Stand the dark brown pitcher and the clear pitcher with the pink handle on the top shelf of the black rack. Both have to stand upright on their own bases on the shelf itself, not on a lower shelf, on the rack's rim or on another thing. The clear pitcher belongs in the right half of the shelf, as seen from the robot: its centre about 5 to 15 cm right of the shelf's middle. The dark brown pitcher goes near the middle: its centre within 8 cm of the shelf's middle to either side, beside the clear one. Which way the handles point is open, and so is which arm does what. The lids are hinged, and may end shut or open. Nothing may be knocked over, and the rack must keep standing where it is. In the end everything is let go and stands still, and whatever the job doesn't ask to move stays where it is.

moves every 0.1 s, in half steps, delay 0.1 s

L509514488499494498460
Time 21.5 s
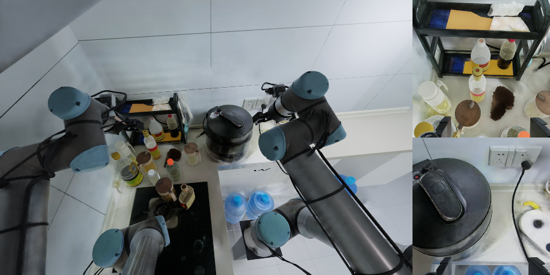C550 R563631380496589545599500510087 L419624364497587550599498510088

L518528478496490498460
L536558455493478498460
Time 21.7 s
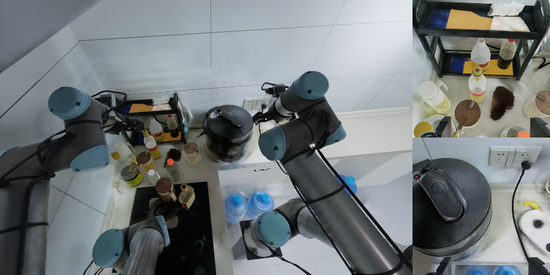C550 R563631380496589545599500510087 L420625363496587549599498511088

L550582438490468497490
L567610417486458495460
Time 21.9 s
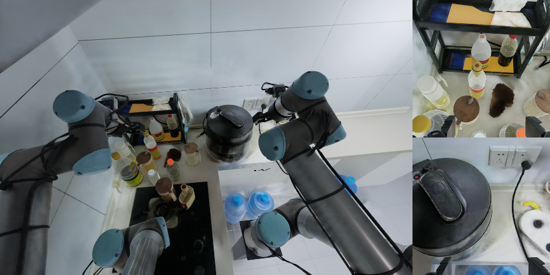C550 R563631380496589545599500510087 L421628361495588548599497515072

L578628401485450494476
L588640391485446494491
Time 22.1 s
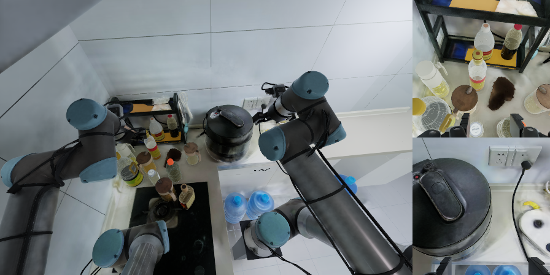C550 R563631380496589545599500510087 L426636355492589544597497525048

L593646385484444495492
L594652383484442495500
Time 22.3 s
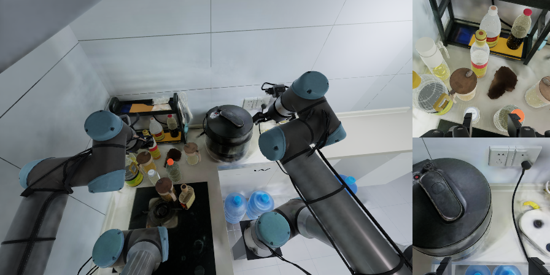C550 R563631380496589545599500510087 L432645349488591539593496536040

L594656383482440494500
L588656391482440494500
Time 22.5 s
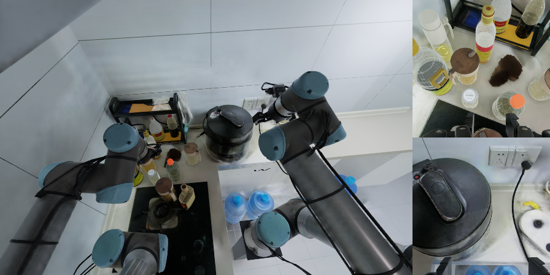C550 R563631380496589545599500510087 L438654342485593534588497548040

L581654399482440494500
L567644417484448495500
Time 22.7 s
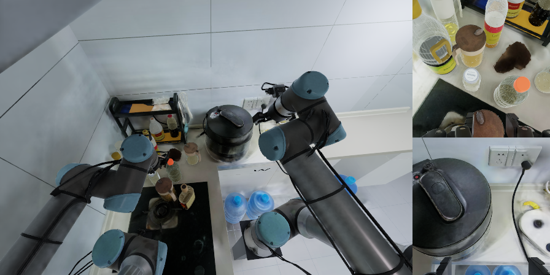C550 R563631380496589545599500510087 L443663335483594529581497558040

L554634433486456495500
L538612455490468497500
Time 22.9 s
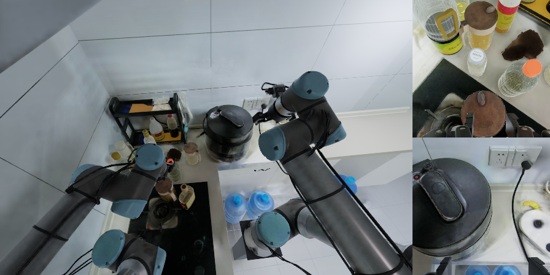C550 R563631380496589545599500510087 L447672331481595523574499567040

L525592473493478498500
L513562485497486500500
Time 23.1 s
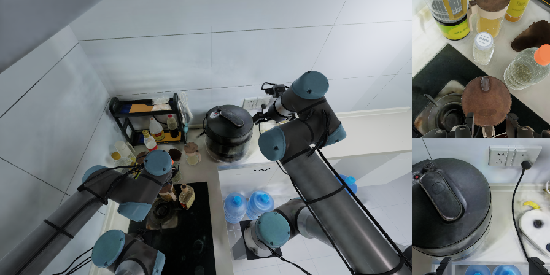C550 R563631380496589545599500510087 L449677328480596521571499571040

L507538492497492500500
L505520496
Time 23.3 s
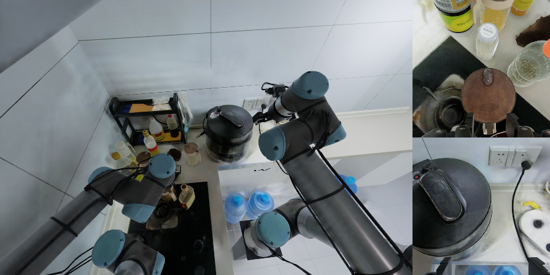C550 R563631380496589545599500510087 L450681327480596519568500573040

L502510499
L502504499
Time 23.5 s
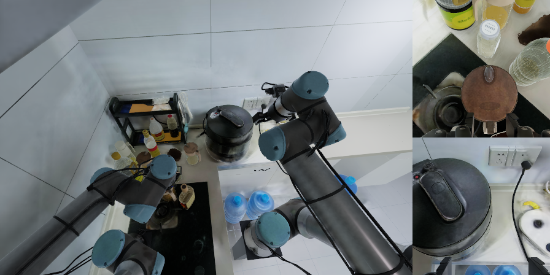C550 R563631380496589545599500510087 L450683327479596518567500574040

hold
hold
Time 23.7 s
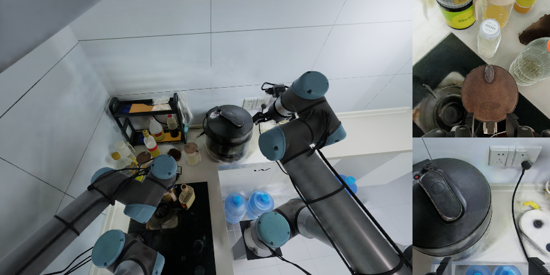C550 R563631380496589545599500510087 L450683327480596518567500574040

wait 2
L514506489498500494500
L527510476496498488500
L532520473496498485500
L530528474496498485500
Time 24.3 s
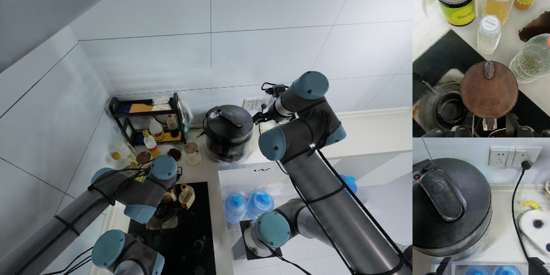C550 R563631380496589545599500510087 L452684326481597517567500574040

L521544484497498490500
L509556495498500491500
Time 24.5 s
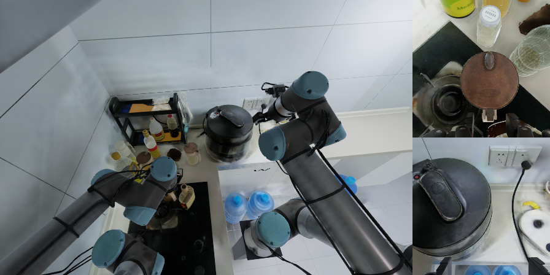C550 R563631380496589545599500510087 L454686324484597516567498575040

L502566503
L496572508
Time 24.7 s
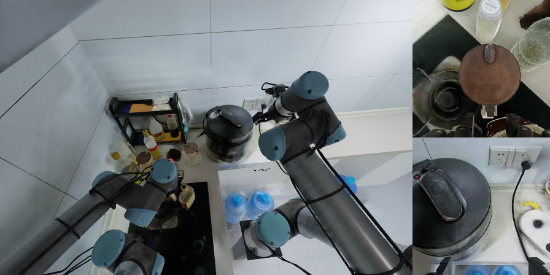C550 R563631380496589545599500510087 L455690324487598516566497575040

L493570511
L490568510
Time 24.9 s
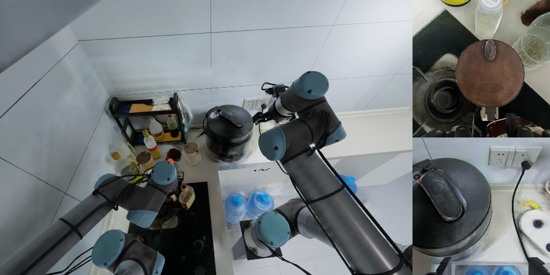C550 R563631380496589545599500510087 L454694324487598516567497575040

L490554510502500503485
L489540509505498506485
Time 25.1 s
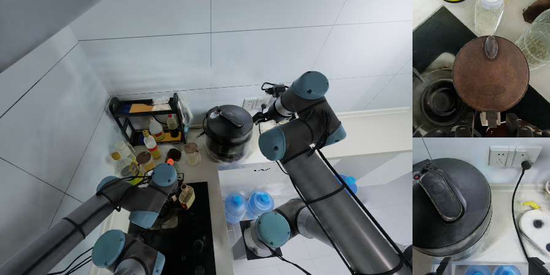C550 R563631380496589545599500510087 L454698325487598516567496575040

L489528509507498509484
L489518509510498513490
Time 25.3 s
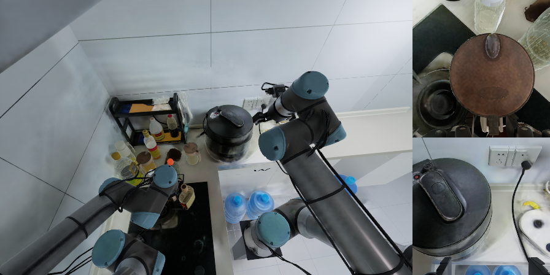C550 R563631380496589545599500510087 L453700325486598517566497575036

L489512509510500513468
L489506509509500511476
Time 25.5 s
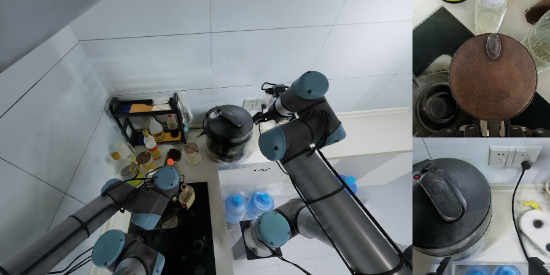C550 R563631380496589545599500510087 L453701326483597519566497575025

L491502507507500509476
L494500505506500508476
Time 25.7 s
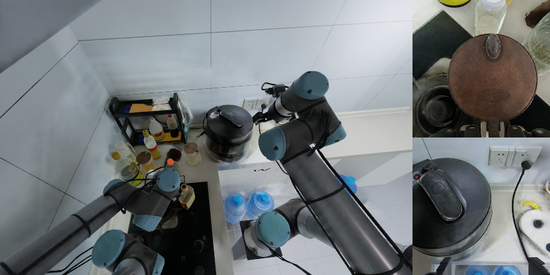C550 R563631380496589545599500510087 L452702326481596521566497575019

L495498504504500505482
L498498504504500502481
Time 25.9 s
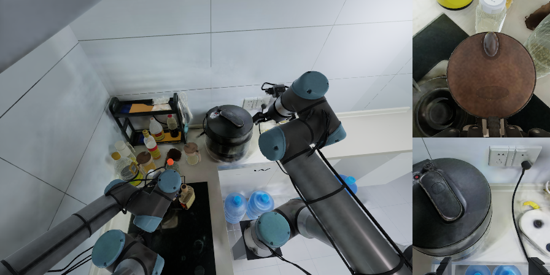C550 R563631380496589545599500510087 L452702326480596521566497575019

L498498504503500500481
hold
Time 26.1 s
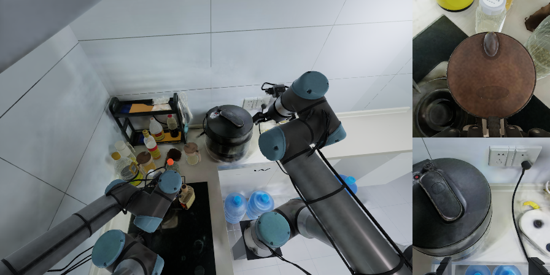C550 R563631380496589545599500510087 L452702326480595522566497575019

hold
hold
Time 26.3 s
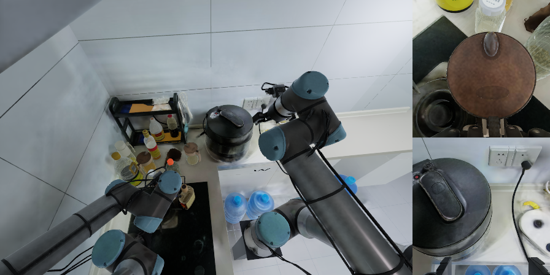C550 R563631380496589545599500510087 L452702327480595523566497575019

hold
hold
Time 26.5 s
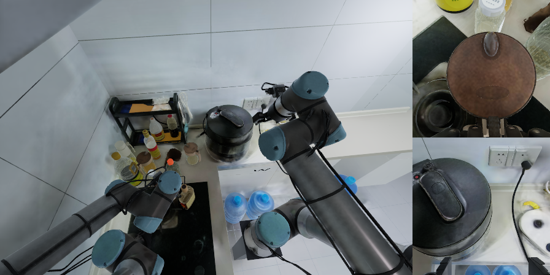C550 R563631380496589545599500510087 L451701327480595523566496575019

L502496499
L502492499
L503482498
L507472499
L510466500
